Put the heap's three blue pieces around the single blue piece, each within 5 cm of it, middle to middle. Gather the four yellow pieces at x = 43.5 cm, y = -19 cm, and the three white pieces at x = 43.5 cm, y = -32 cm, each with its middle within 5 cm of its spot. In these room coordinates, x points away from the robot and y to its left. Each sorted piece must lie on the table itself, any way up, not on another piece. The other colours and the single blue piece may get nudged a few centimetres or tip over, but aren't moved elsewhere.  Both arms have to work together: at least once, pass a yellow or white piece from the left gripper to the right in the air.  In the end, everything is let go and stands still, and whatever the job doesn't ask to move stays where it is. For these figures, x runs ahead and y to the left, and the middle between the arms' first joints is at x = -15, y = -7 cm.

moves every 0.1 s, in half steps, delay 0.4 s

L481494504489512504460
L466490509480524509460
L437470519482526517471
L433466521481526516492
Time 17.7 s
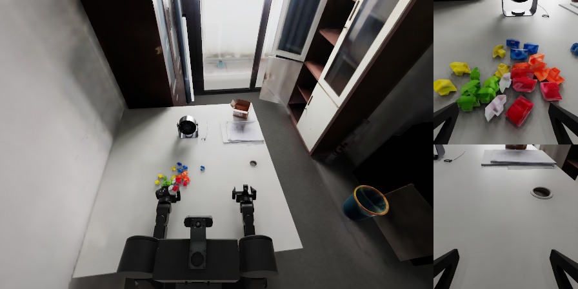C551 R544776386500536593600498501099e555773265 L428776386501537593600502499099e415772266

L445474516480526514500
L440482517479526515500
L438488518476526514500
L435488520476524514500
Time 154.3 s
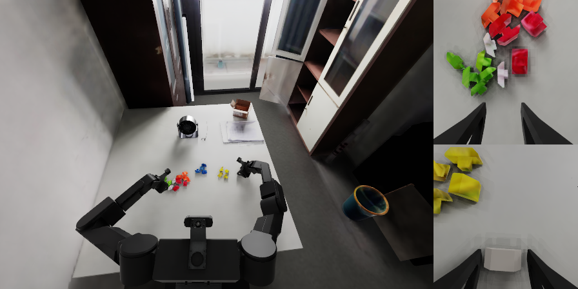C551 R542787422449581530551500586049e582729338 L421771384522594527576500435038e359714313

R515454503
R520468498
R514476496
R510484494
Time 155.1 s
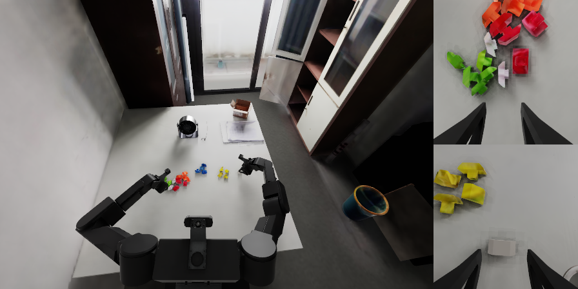C551 R544778422449581530551500586049e584729336 L420771384522594527576501435038e359714313

R510498494
R506500494
R506502494
R507504496
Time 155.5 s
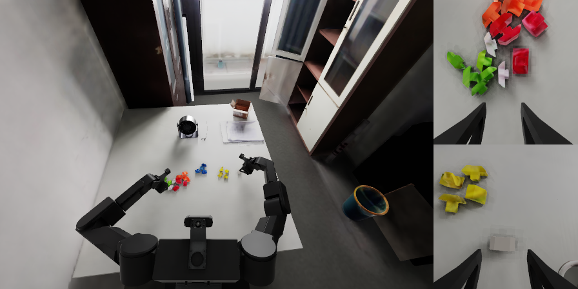C551 R545776421449581530551500586049e586729335 L420771384522594527576501435038e359714313

R507504496
R507504496
R507504496
R503502498
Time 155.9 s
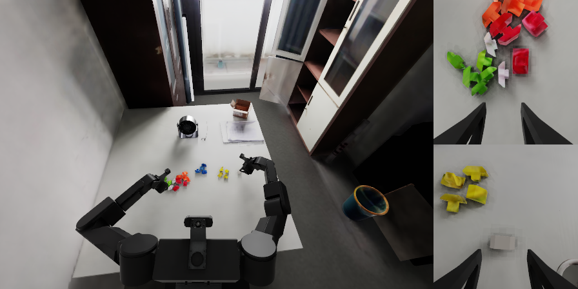C551 R546775421449581530550500586049e586729335 L420771384522594527576501435038e359714313

hold
hold
hold
L507520508500500500486
L512540516500498500486
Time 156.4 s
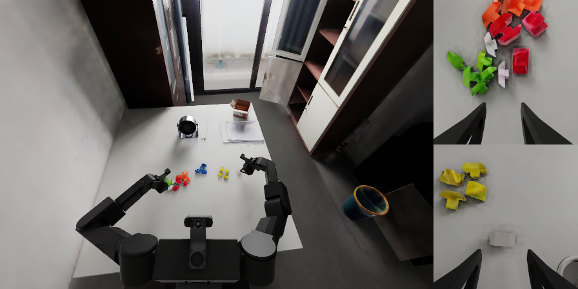C551 R547775420449581530551500586049e586729334 L420771384522594527576501435038e359714313

L519550512497500499492
L521550504
L512540505
L509534504
L511530503
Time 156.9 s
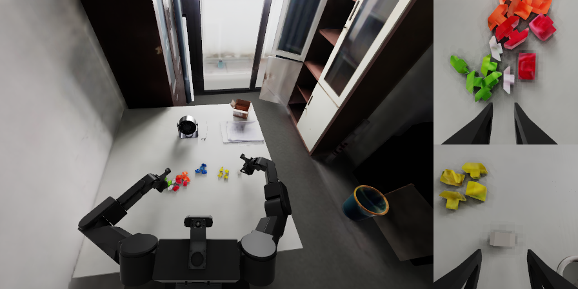C551 R547775420449581530551500586049e586729334 L421775387521593528577502436023e360716314

L513526502
L510520501
L509516499
L508516498
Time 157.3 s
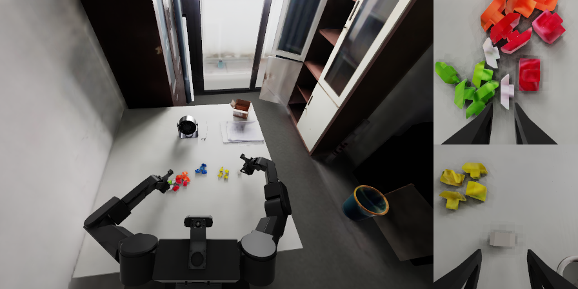C551 R547775420449581530551500586049e586729334 L422782389521594528577502436023e363719316

L510512497
L511508496
L511508498
L513506502
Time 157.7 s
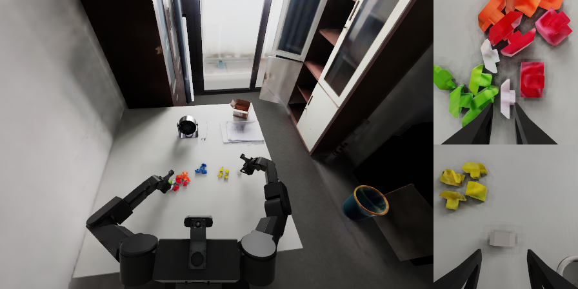C551 R547775420449581530551500586049e586729334 L423784390521594528577502436023e364721317

L515506505
L517504509
L513500506
L507500505
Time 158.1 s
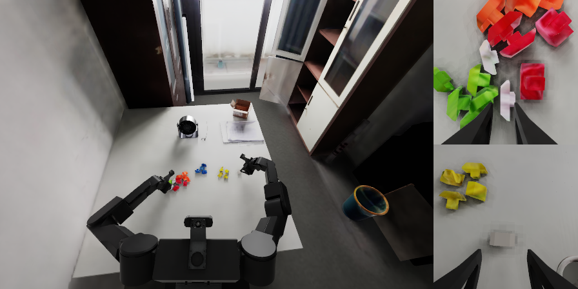C551 R547775420449581530551500586049e586729334 L423785390521594528577501436023e365721317

L505496504
L505496504
L506496503
L506496503
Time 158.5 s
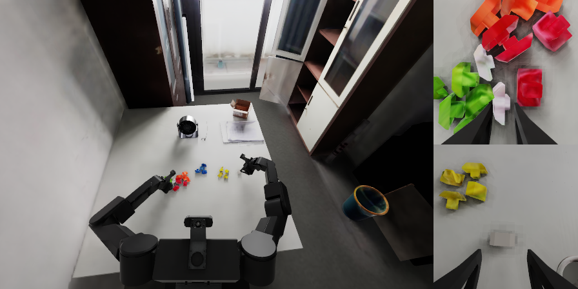C551 R547775420449581530551500586049e586729334 L425786390522594527577501436023e366722318

L507494505
L505494504
L504498502
hold
hold
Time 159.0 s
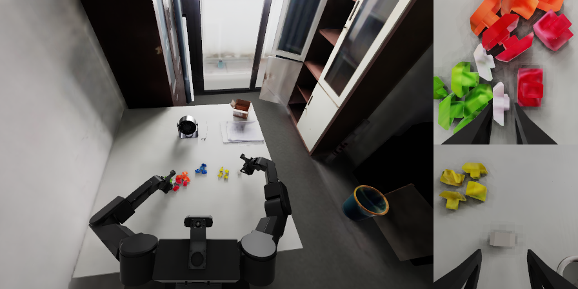C551 R547775420449581530551500586049e586729334 L425786390522594527577501436023e366722319

L505508504
L507516508
L506514506
L502506503
L497500502500498500487
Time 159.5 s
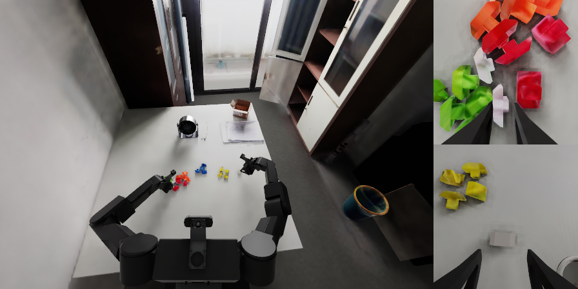C551 R547775420449581530551500586049e586729334 L426786391522594527576501436023e367722319

L497500502500498500487
L497500502500500500492
L498500501500500500495
L497500502500498500495
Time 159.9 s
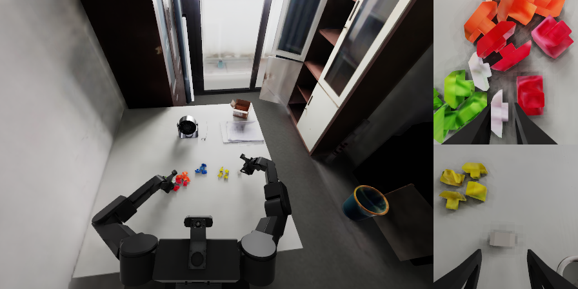C551 R547775420449581530551500586049e586729334 L427788392522594527576501435020e368723320

L498500501500498500495
L499484505500500500505
L499468510
L493432504
L487406489
L489428490
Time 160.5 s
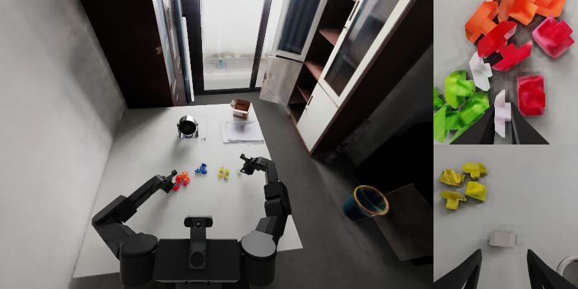C551 R547775420449581530551500586049e586729334 L427788392522594526576501435015e368723320

L492464498
L501492495
L503496494
L503496494
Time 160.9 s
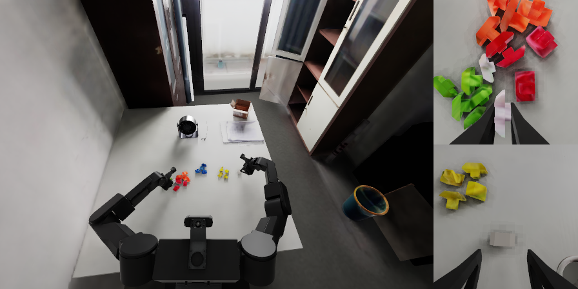C551 R547775420449581530551500586049e586729334 L426778392521594526576501435015e366720320

L506498494
L502500496
hold
hold
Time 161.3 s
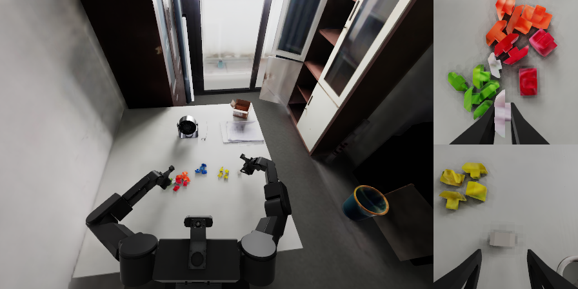C551 R547775420449581530551500586049e586729334 L425775392521594527576501435015e364718319

hold
R475492489503498505525 L525492506494496490500
R451482480504496511525 L552484514486490480500
R432482468508492514514 L566480526487490478500
R431484466508492514500 L574478531489492474500
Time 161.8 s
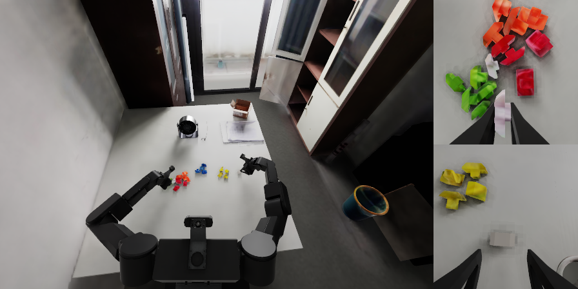C551 R547775420449581530551500586049e586729334 L425775391522594527576501435015e365718319

R435480468508492514500 L555478530491490480500
R430478472508492514500 L548484530489488481500
R426476469507490517500 L557482529490488478500
R428480468506490515500 L557484529491490480500
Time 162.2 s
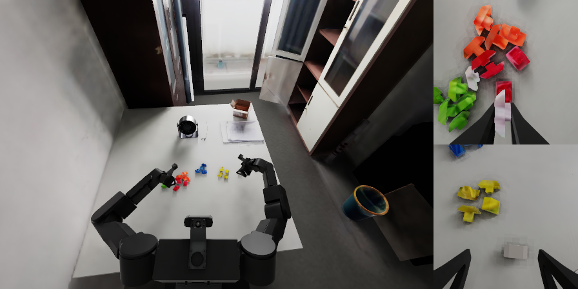C551 R539772417443576532549501587073e586734331 L435772392534592519578484439015e368721323

R431482469508492514500 L557484527490490478500
R428478468507492517500 L558486531488488479500
R430480467506492515500 L557488529489490481500e537508532
R429480470506492515500 L560488527488490479500
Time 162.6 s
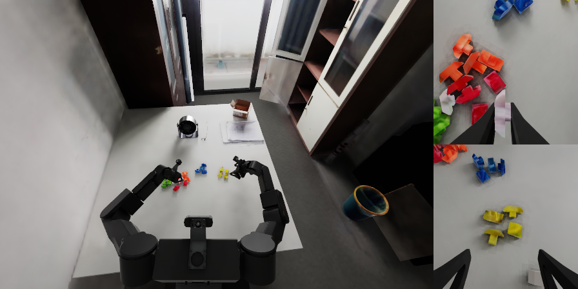C551 R527767412434568532545501589073e585739327 L446769395546588514578468447015e374725327

R428476468507492517500 L556492528488490479500
R430478467507492517500 L558498524488490479500
R429488474506492515500 L559500526488490479500
R435498485505494513500 L553500522487490482500
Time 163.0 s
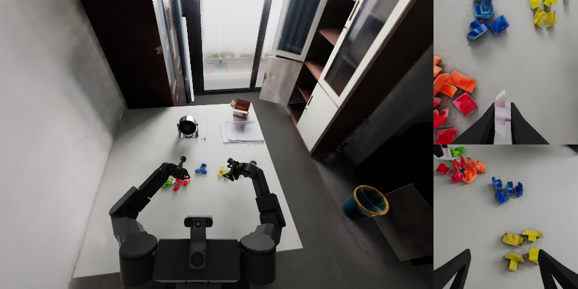C551 R515762407427560532541501591073e581745324 L458766399558581510575451456015e382728332

R443504489504496511500 L544504520489490485500
R453506488502496508500 L537502515492494486500
R476506491 L520504511493496492500
R480508498 L518508510494494494500
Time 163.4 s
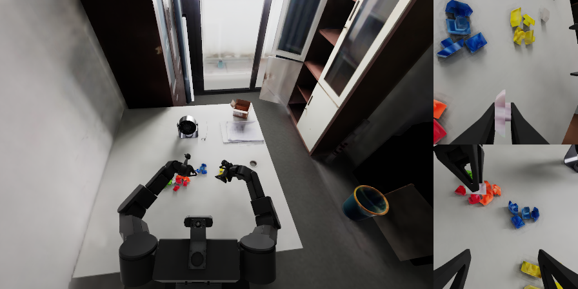C551 R502758403419550531536500593073e576749323 L470764402569572507569437465015e389731336

R479514500 L519506509493494492500
R475514501 L523506507493496492500
R478514501499500503500 L522510506494496494500
R484514505 L517510506494496494500
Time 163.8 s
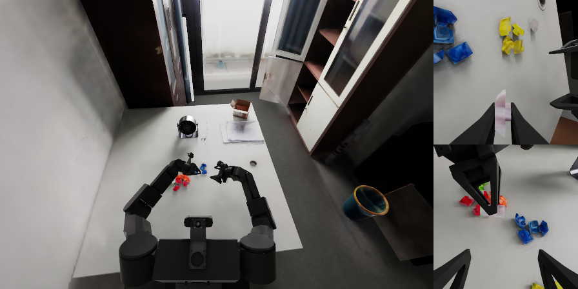C551 R495758402416545531535500594073e571751324 L476764405574567507565431470015e394733338

R485514502 L517510506494498494500
R483514503 L517510506494496494500
R485510502 L515510505494496494500
R488508500 L510508501
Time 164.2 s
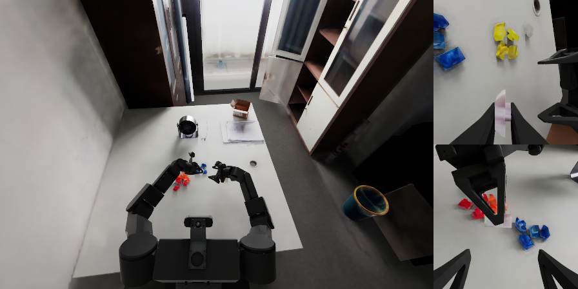C551 R492758403416543532535499594073e569752324 L479763406577564507563427473015e396734339

R492508498 L504512500
R493508500 L503510501
R493506500 L503510501
R495504499 L503510501
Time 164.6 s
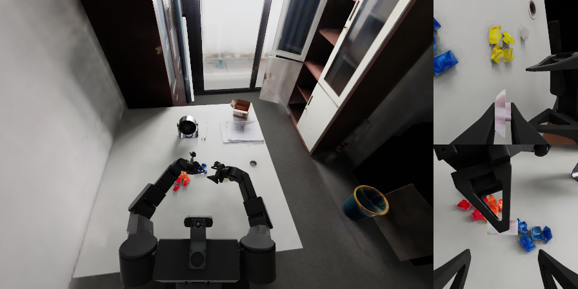C551 R490760403415543532535500594073e567753324 L482763407579561507561424476015e398735339

L503510501
L504508500
L504504500
hold
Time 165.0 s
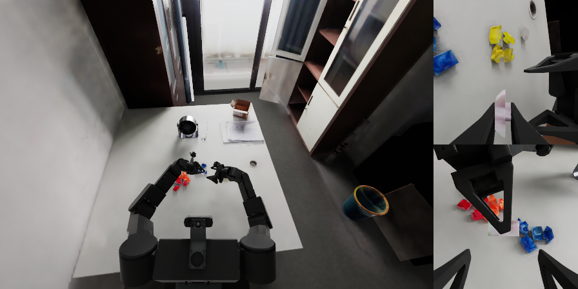C551 R489761403416543531535500594073e567753325 L481763407579561507560424476015e399735339

hold
hold
R487508505
R477514511
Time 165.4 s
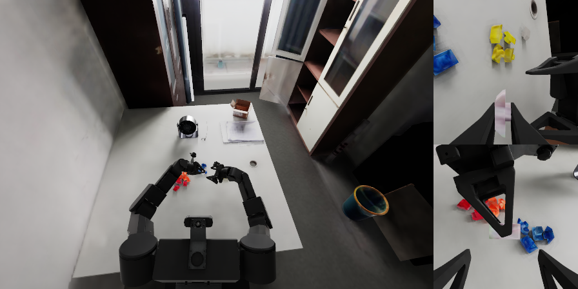C551 R489761403416544531535500594073e567753325 L482764407579561506560424477015e399736339

R477508509
R483500510
R488498514
R484500512
R483500510
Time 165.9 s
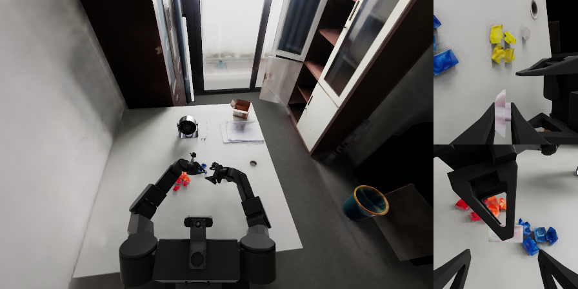C551 R486763404416544531535501594073e565753325 L482764407579561506560424477015e399736339

R489498509
R492496510
R490496511
R490496511
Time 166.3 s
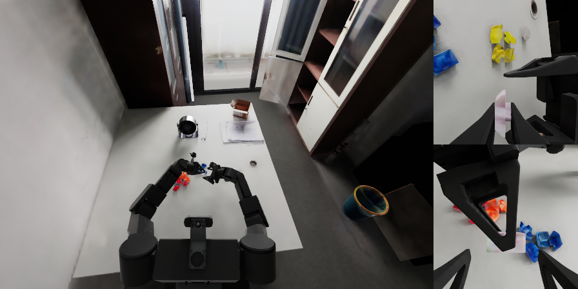C551 R483765405416544531535501594073e562753327 L482764407579561506560424477015e399736339

R492496510
R495496507
R499494505
R500490504
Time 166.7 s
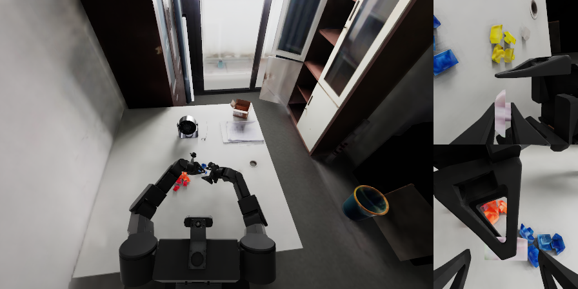C551 R481766406416544531535501594073e561753327 L482764407579561506560424477015e399736339

R501490506503500501462
R501490506503500501462
R501492506502500499476
R502492503
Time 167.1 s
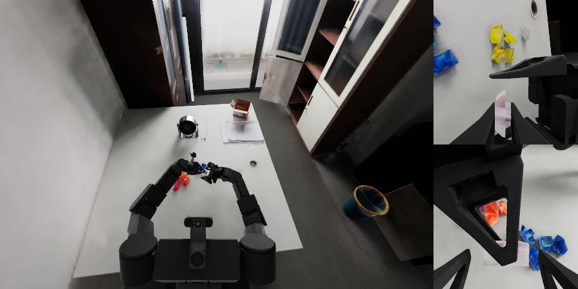C551 R480767406416544531535501594073e560753328 L482764407579561506560424477015e399736339

R500492504
R501494502
R501494502501500502506
R501496502
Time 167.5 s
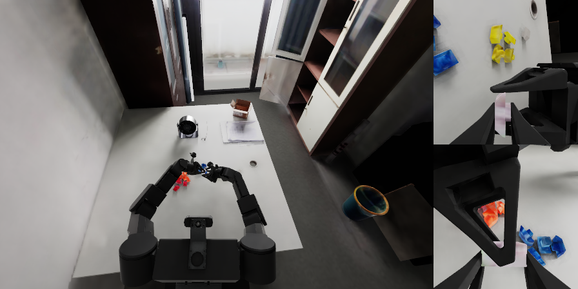C551 R480766407416544531535501594041e560753328 L482764407579561507560424477015e399736339

R501498502
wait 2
L498500501501500502520
L498500501501500502520
L500498500500500500513
R501506497
R501506497
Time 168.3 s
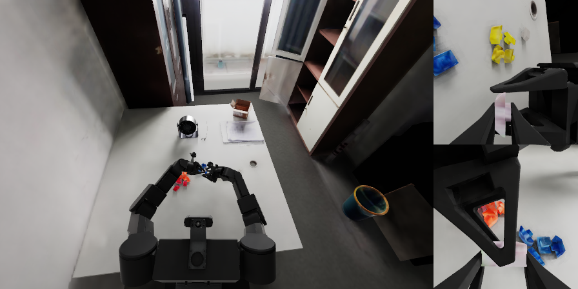C551 R480766407416544531535500594041e560753328 L482764407579560507560424477018e399736339

R501506497
R501504497
R518496492 L483486498
R534486487 L468474498
R555484486497500495500 L450466497509506507515
R581494492495504487500 L433466500515512514515
R577498501497508488500 L433476509514508515509
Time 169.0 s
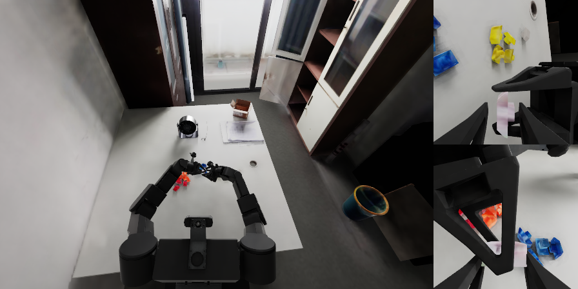C551 R480765407416544531535500594041e561752329 L482764407579561506560424477034e399735339

R567502507496506489500 L441482507514508515500
R562512507492504486500 L454488497516516516500
R566514514493504483500 L455488494516516516500
R577512524493506483500 L441490502517512518500
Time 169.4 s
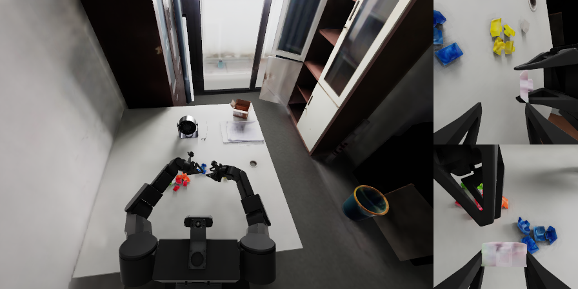C551 R489762405418549530535501594041e566751327 L475760405577564504562427471048e394733338

R579510528494506482500 L439492499518514519500e457454498
R570512524493506483500 L447494496515514517500e462454499
R570516521490506483500 L445494497515514517500
R571514523492506482500 L447494496516516516500
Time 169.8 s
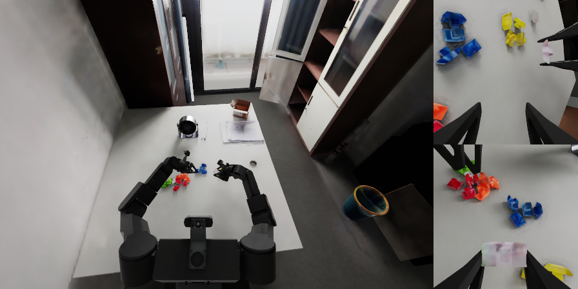C551 R501764406424558530537502593041e572748327 L466759404571571503565437458049e388728338

R571512523493506483500 L449500495516514519500
R574512524493506483500 L445496497515512517500
R576516523492506482500 L445494497517516518500e465456492
R573516522493506483500 L445494497516514519500e468454493
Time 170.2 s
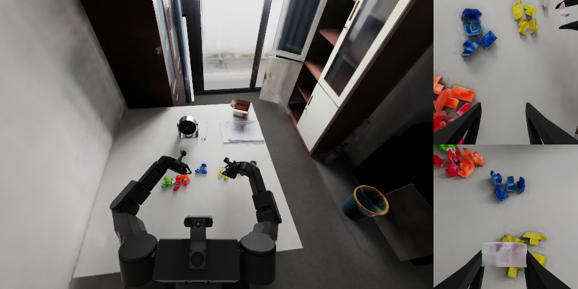C551 R515767410432568529541502591041e578743329 L456760403563578503566449445049e382722336

R574514524493506483500 L441494498516514519500
R579518523489506481500 L446496495516516516500
R576514523492508482500 L449498495515514517500
R576518523492508482500 L447496496515514517500
